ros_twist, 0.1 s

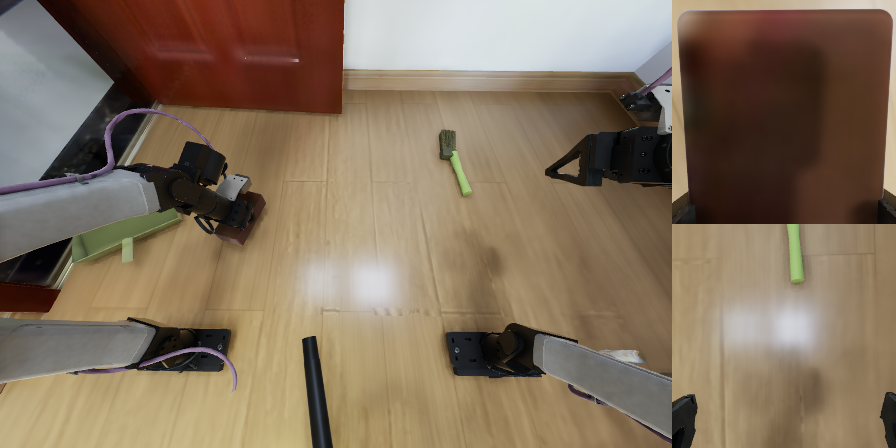R 281 -395 305, 46 1 -89, -1 -100 -2, 90. L 317 275 66, 26 -6 -96, -26 -96 -1, 63. Camera 64 3 567, 42 1 -91, 1 -100 0

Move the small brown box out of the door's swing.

right_twist: {linear: {x: 0.000, y: 0.000, z: 0.000}, angular: {x: 0.00, y: 0.00, z: 0.00}}
right_gripper: {position: 0.090}
left_twist: {linear: {x: -0.143, y: -0.007, z: 0.004}, angular: {x: 0.01, y: 0.00, z: -0.45}}
left_gripper: {position: 0.023}
